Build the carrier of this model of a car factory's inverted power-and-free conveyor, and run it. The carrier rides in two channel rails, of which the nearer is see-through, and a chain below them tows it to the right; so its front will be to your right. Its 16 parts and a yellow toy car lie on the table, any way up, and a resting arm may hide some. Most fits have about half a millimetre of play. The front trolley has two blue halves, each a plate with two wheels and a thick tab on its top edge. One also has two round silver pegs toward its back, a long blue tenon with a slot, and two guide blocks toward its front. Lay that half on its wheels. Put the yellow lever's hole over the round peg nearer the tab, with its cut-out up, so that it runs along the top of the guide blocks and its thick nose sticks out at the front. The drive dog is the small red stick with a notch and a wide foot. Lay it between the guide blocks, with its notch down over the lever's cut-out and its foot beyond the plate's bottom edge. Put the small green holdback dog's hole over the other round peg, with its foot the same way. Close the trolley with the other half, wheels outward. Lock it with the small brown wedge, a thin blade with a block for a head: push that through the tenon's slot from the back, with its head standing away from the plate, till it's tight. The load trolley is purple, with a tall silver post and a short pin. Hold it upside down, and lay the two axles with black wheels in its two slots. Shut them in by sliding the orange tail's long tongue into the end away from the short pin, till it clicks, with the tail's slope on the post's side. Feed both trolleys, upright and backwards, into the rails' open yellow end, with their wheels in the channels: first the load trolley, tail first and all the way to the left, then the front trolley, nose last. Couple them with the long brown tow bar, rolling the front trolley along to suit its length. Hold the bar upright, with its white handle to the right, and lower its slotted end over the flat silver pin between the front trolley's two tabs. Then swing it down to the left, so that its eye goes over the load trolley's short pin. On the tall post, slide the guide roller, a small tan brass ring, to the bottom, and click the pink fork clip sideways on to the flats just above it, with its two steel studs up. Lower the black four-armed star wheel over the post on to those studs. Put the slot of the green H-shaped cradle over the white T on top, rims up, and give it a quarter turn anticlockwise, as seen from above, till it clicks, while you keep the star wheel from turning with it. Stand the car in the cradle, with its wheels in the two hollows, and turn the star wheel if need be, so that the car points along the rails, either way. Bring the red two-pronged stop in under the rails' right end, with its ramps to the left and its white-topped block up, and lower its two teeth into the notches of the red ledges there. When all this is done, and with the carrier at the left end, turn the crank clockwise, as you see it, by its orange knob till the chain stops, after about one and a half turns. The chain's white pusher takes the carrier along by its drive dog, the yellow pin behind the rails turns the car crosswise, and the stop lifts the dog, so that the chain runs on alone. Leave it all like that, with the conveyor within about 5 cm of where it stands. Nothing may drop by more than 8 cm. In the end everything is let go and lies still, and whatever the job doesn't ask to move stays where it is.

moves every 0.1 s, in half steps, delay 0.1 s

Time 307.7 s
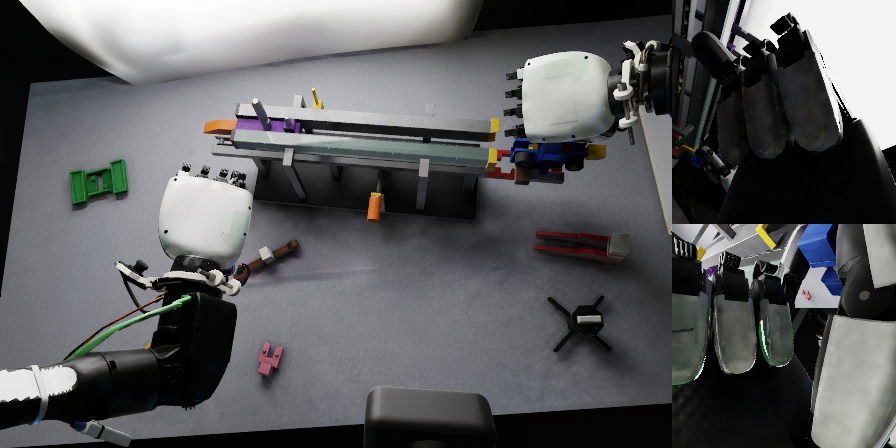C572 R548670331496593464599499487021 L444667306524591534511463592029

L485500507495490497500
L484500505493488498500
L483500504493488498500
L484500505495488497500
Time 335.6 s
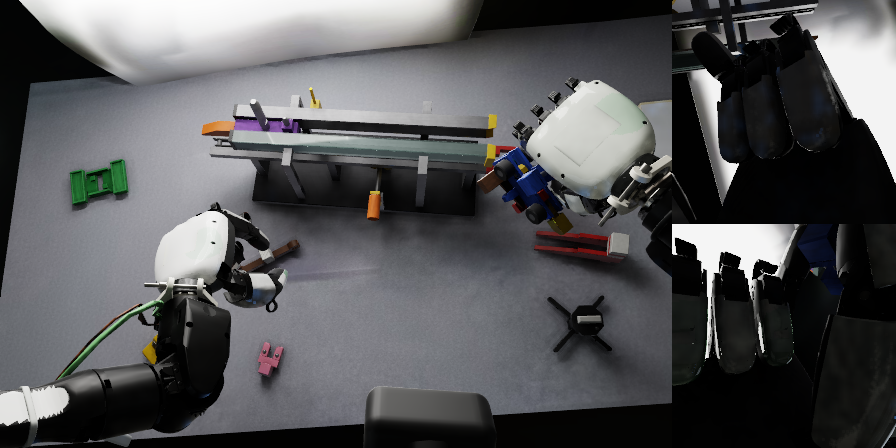C572 R539655310445583490553525419020 L459672293577553536453508588030

R436518462483506504490 L519508482495492481500
R430522462480506504490 L520508481494492479500
R423524462481500502490 L522508480495494478500
R421528466482496500490 L520508481495494478500
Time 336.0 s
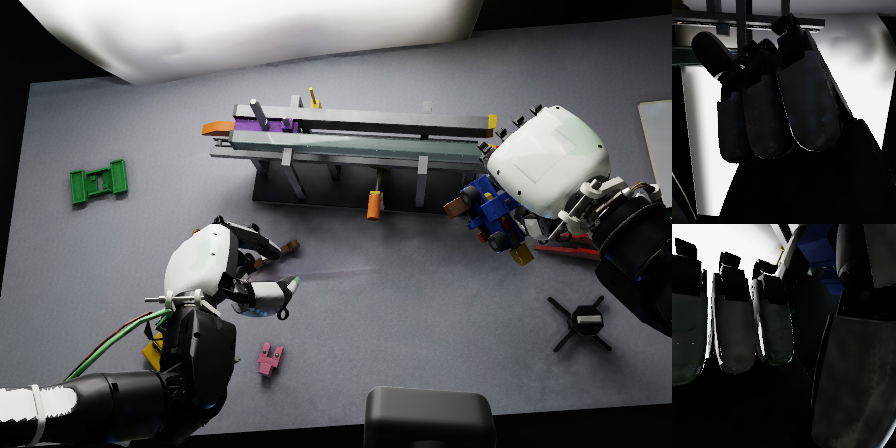C572 R529659304443580483548516413020 L463673290582541540450518584030

R421530466480494498490 L520510481494492479500
R421536469479492494490 L522508480494492479500
R423538472481490492490 L524508478495492478500
R424538477481490492490 L522508480495492478500
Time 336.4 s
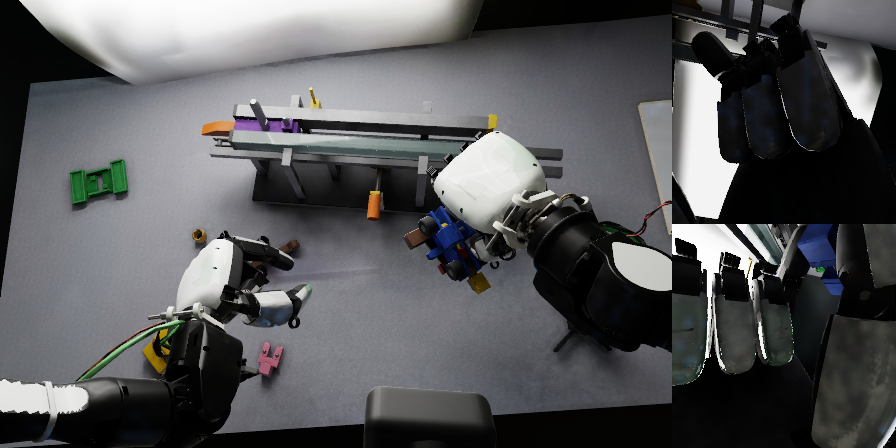C572 R516666298445578470550501413020 L467674287585529545448529580030

R425540478481492490490 L514508486496498488500
R425540478483492488490 L506504492
R421542476483490488490
R420542475483490488490
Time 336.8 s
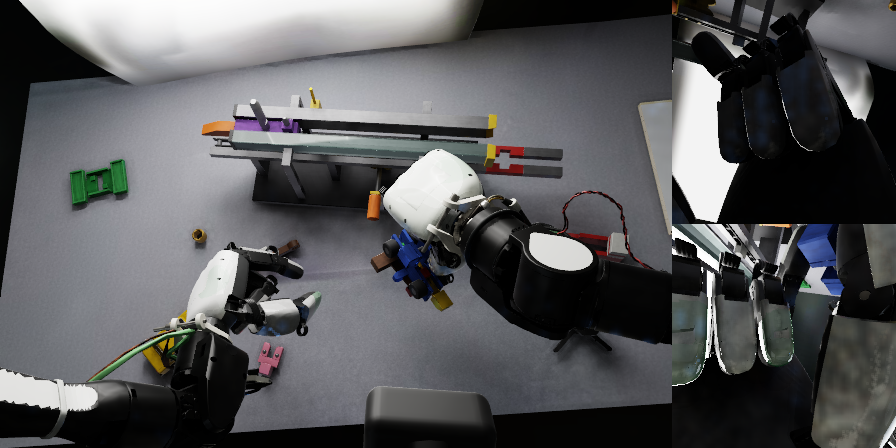C572 R505674294452578459551487415020 L469675286586525545448533579030

R421544479484492487490
R427540480484492487490
R446528485491492492490
R454522488492496494490
